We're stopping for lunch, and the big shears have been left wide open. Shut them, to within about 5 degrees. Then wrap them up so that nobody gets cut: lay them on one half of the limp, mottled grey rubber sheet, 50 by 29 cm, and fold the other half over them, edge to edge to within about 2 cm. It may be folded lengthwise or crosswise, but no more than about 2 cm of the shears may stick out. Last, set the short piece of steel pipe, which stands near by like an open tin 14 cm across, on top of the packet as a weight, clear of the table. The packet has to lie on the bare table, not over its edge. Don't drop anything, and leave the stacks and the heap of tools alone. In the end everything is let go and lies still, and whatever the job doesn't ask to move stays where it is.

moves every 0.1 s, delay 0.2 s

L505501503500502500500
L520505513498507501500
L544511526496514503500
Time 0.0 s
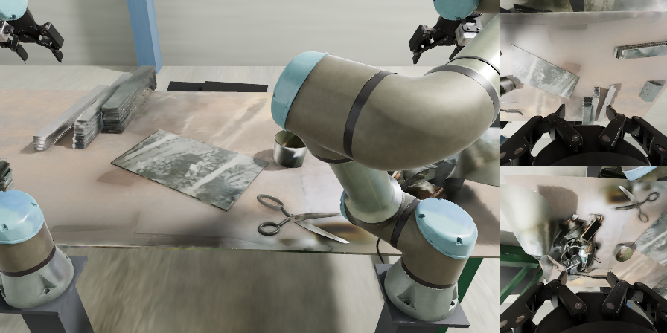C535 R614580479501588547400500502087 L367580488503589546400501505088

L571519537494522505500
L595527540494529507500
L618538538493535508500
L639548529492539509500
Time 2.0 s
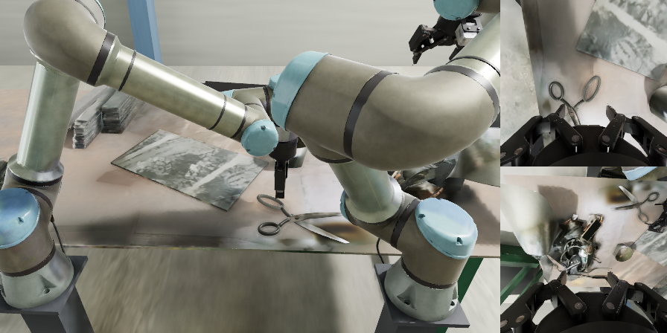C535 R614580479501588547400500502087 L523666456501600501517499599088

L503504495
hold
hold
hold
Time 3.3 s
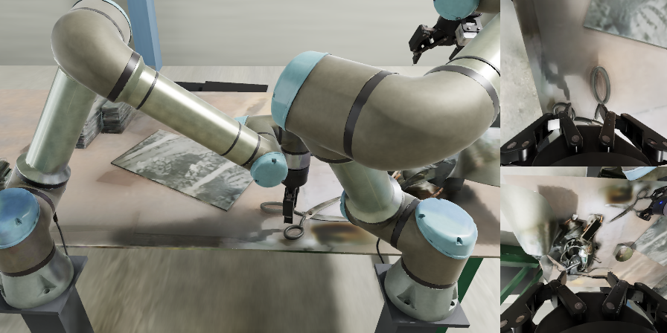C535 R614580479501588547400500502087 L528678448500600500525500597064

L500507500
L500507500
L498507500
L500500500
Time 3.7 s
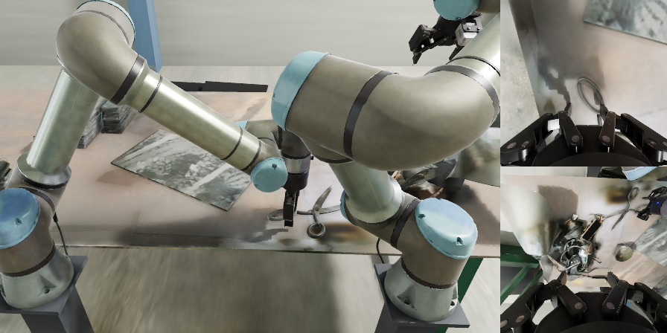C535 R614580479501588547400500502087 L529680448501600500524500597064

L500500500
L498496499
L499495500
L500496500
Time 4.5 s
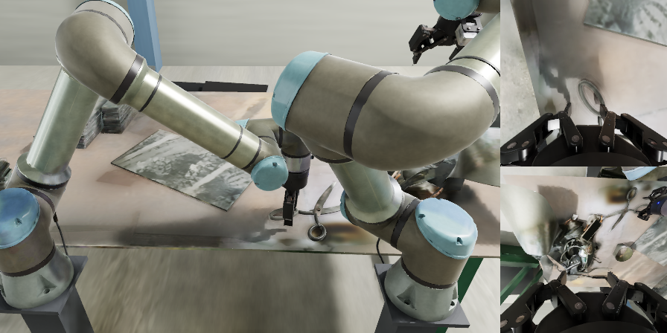C535 R614580479501588547400500502087 L528679448500600500524500597064

L500486500
L500482500
L501483500
L506488502500492499505
L511494503500485499505
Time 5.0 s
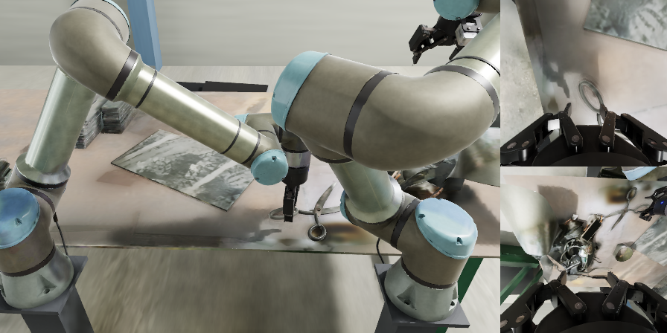C535 R614580479501588547400500502087 L528675448500600500524500597064

L514498504500479500507
L513500504500479501500
L513500505500478501500
L513500505500479500500
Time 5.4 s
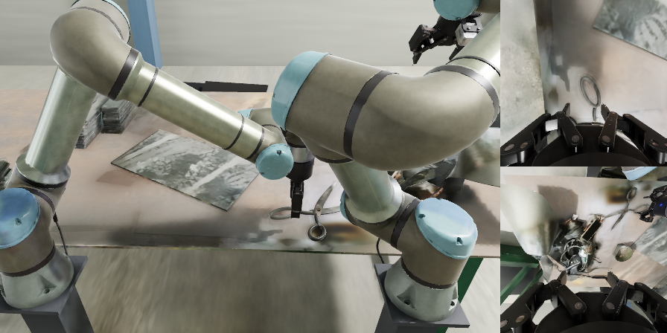C535 R614580479501588547400500502087 L532672448501600500507500600070

L509501503500486500500
L508501503500488500500
L507501503500488500500
L509501503500486500500
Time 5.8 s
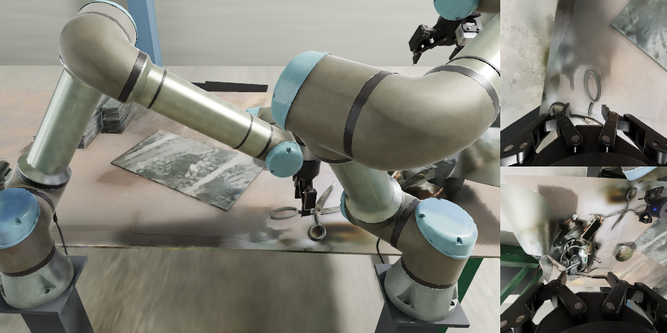C535 R614580479501588547400500502087 L536672449501600500484500599071

L507501503500487501500
L507501503500488501500
L507501503500489500500
L506501503500490500500
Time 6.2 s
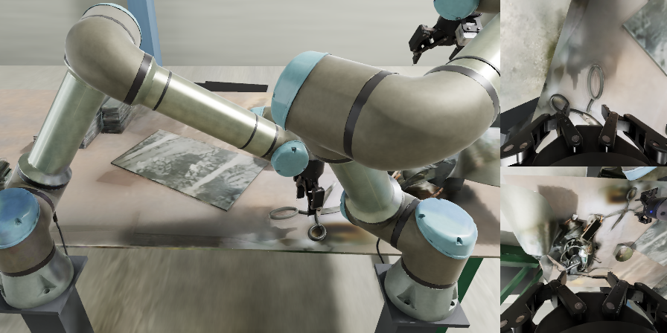C535 R614580479501588547400500502087 L539672450500600500468500595071

L506501503500491500506
L505501502500492501506
L504501502500492500506
L504501502500493500500
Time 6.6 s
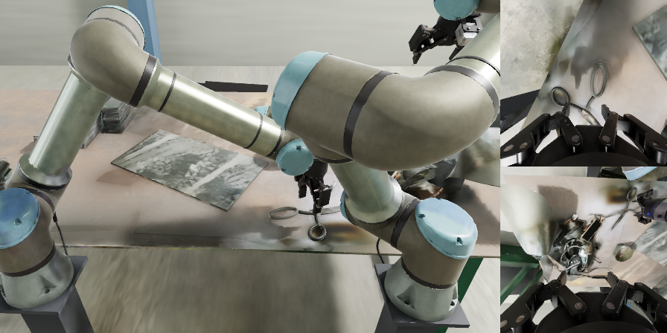C535 R614580479501588547400500502087 L541671451500600500457500590074

L504501502500494500500
L504501502500495500500
L502501502500495501500
L502501502500495500500
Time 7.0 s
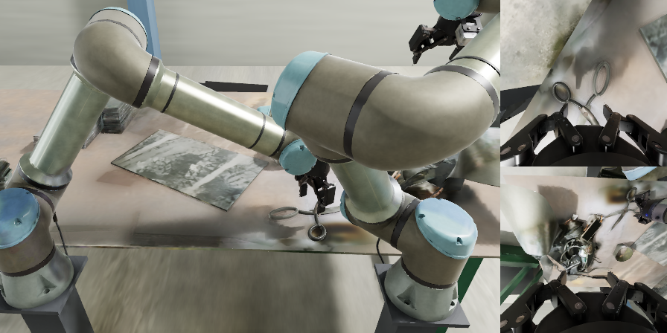C535 R614580479501588547400500502087 L543671451501600500450500586077

L502501502500496500500
L502502502500496500500
L502502501500496501500
L502502501500496501500
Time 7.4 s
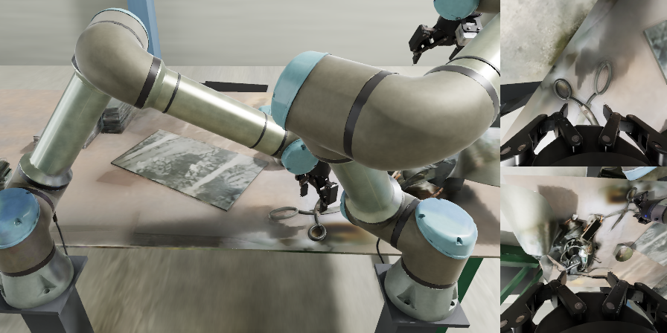C535 R614580479501588547400500502087 L544671452501600500445500584077

L502501501500496500500
L502501501500496500500
L503501501500495500500
L503501502500496500500
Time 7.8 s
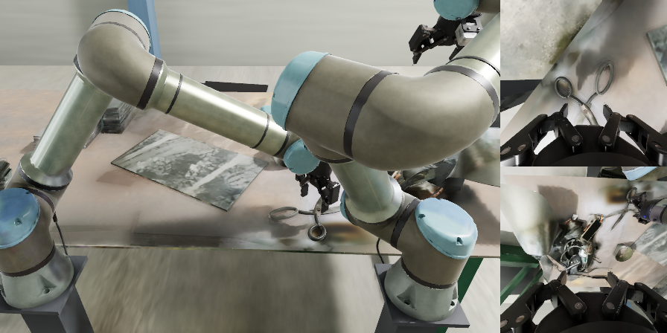C535 R614580479501588547400500502087 L545671452500600500442500581077

L502502502500496500500
L502502501500497500500
L501502501
hold
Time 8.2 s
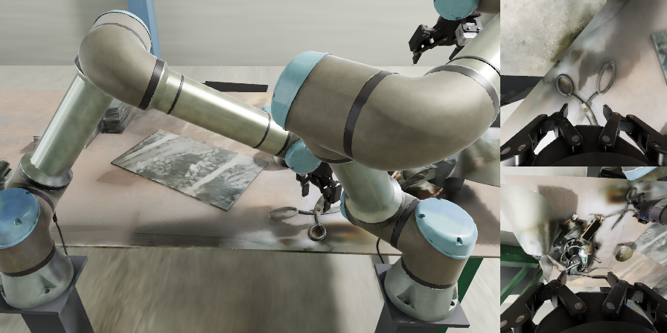C535 R614580479501588547400500502087 L546671452501600500437500578077

hold
hold
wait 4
L500506500500502500495
L501512500500503500495
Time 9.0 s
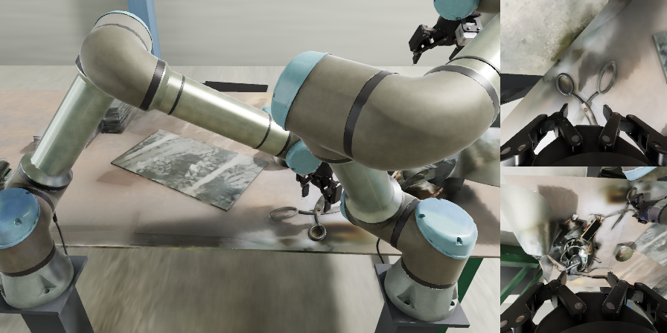C535 R614580479501588547400500502087 L546671452500600500436500577077

L500516500500504500495
L500516500500502501492
L499516500500501501492
L500517500500500500492
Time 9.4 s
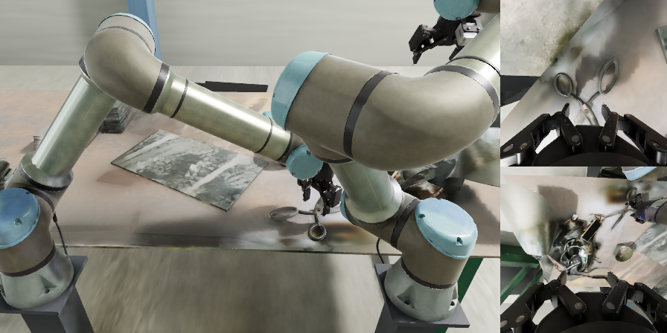C535 R614580479501588547400500502087 L546675452501600500439500579072

L500514500
L499512500
L499507500
L499505499
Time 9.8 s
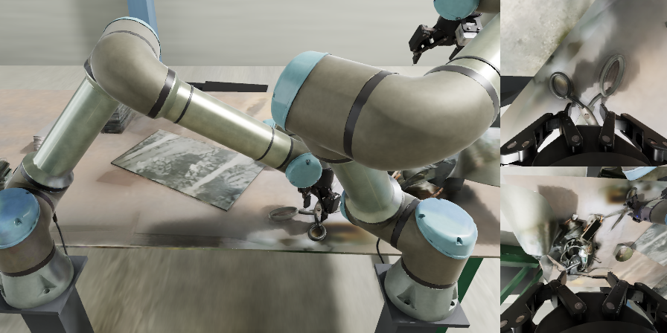C535 R614580479501588547400500502087 L547680452501600500439500579064

L499502499500500501460
L499502499500500501460
L499501499500500501460
L500501499500501500460
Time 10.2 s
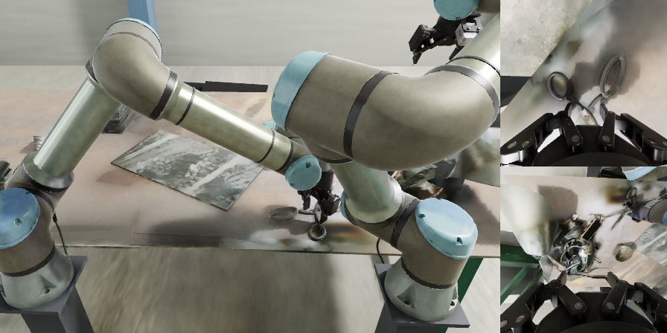C535 R614580479501588547400500502087 L546682453500600500439500579056

L499501499500501500468
L498501500500500500474
L498500500500500500475
L498500500500500500475
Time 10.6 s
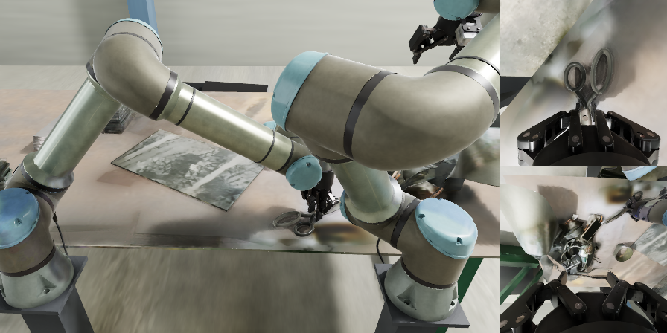C535 R614580479501588547400500502087 L547682452501600500439500579026

hold
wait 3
L498494499
L497489497
L496484495
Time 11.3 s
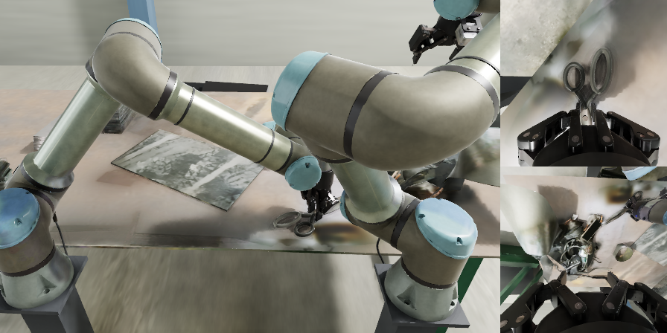C535 R614580479501588547400500502087 L546682452501600500439500579025

L498481494500500500476
L498481495500500500476
L498485493500500500476
L498488491
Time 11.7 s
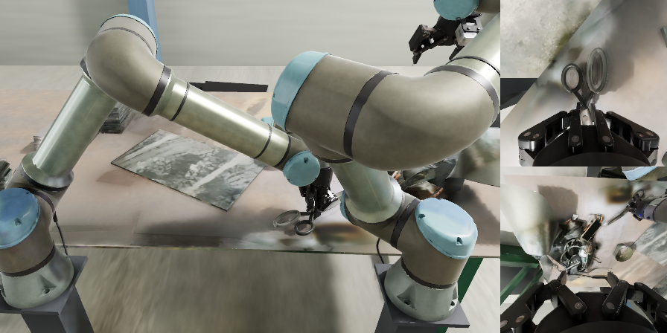C535 R614580479501588547400500502087 L545678451500600500439500579024

L497492490
L498492491
L498493492
L498493492
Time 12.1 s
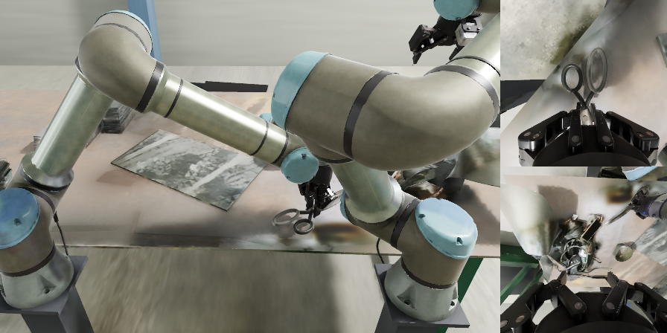C535 R614580479501588547400500502087 L544675448500600500439500579024

L498493493
L499494494
L499494495
L499495495
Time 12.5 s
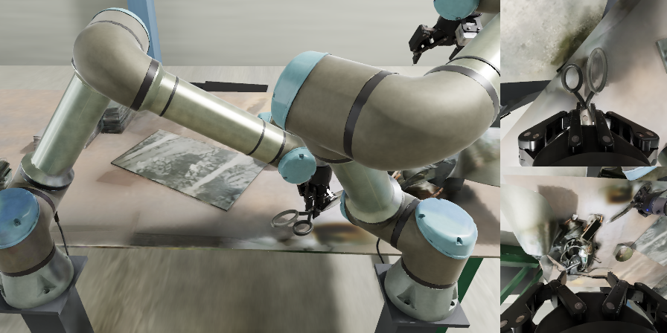C535 R614580479501588547400500502087 L543673446500600500439500579024

L499494495
L499495496
L499495497
L499496497
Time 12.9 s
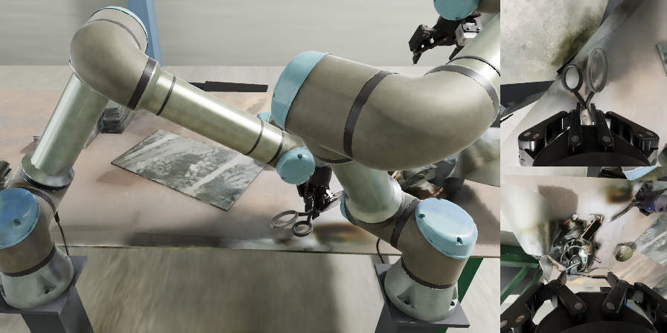C535 R614580479501588547400500502087 L542672444500600500439500579024

L500495497
L500495497
L500495497
L500496497
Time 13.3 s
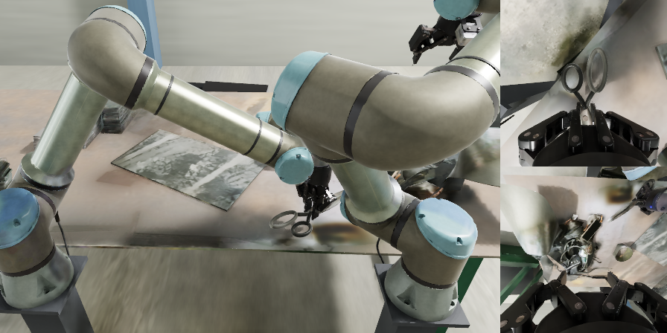C535 R614580479501588547400500502087 L542672443500600500439500579024

L500496497
L500496497
L500495497
L500495497
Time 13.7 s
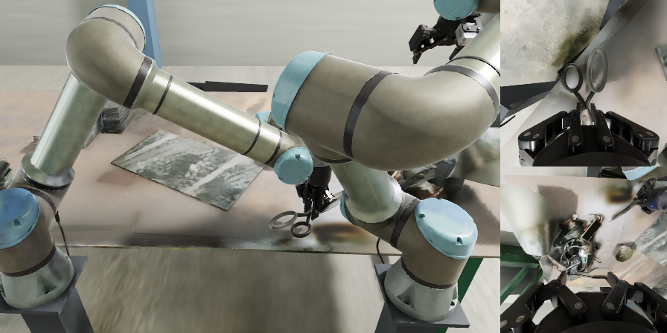C535 R614580479501588547400500502087 L542671442500600500439500579024

L500495497
L500496497
L500496498
L500496499
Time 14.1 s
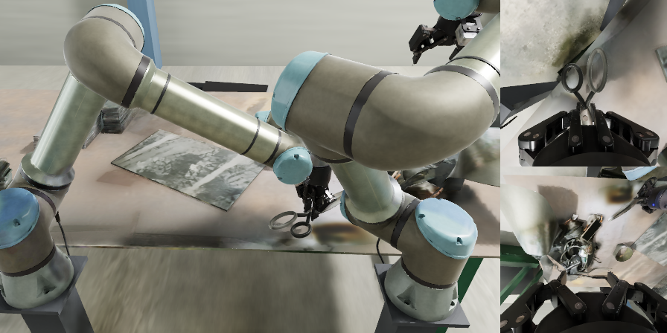C535 R614580479501588547400500502087 L541671441500600500439500579024

L500497499
L501497499
L501497500
L501497500
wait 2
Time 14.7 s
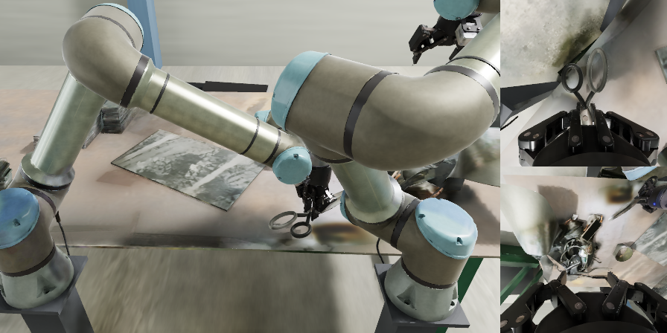C535 R614580479501588547400500502087 L541670441500600500439500579024

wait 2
L493500508
L475500530500502500490
L446501559500504500490
L417501581500506500490
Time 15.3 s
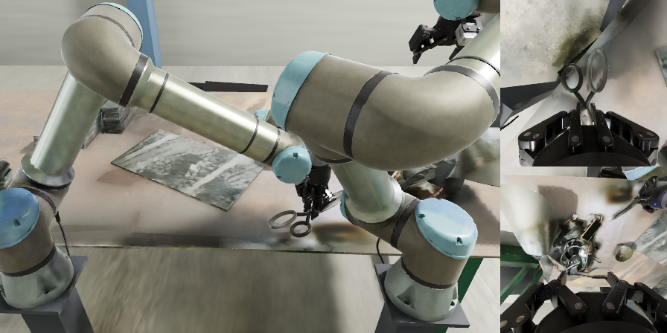C535 R614580479501588547400500502087 L540670442500600500439500579024

L395502588500507500490
L381503583500507500490
L377505569500507500490
L384506552500506500490
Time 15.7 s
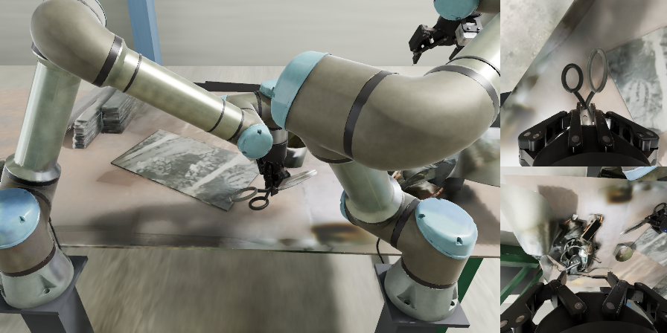C535 R614580479501588547400500502087 L510670470500600500445500584024

L405506534500505500490
L438504519500503500490
L473502507
L493501502
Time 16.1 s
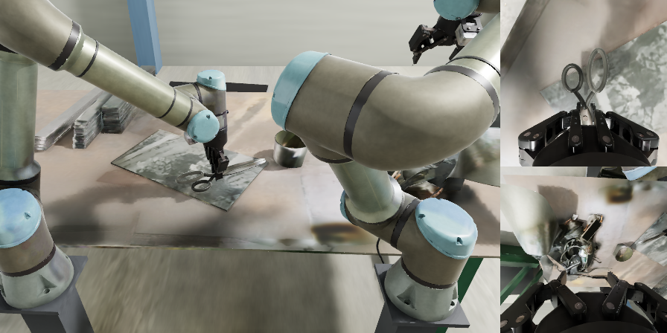C535 R614580479501588547400500502087 L471672488500600500452500587024

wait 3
L502504504499497500490
L505507509499493500490
L508509513500489500490
L507509512500489501490
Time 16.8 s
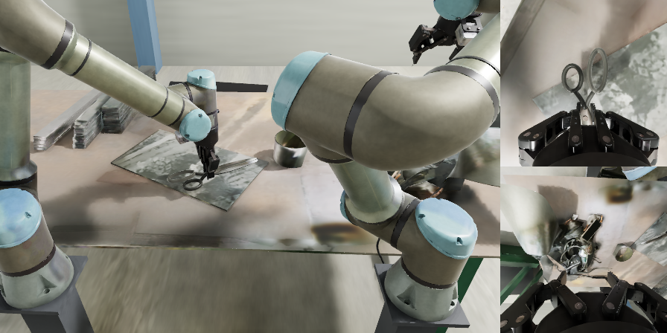C535 R614580479501588547400500502087 L467672490500600500452500588024

L507509512500490501490
L506509512500490500490
L506509512500490500490
L506508512500490500490
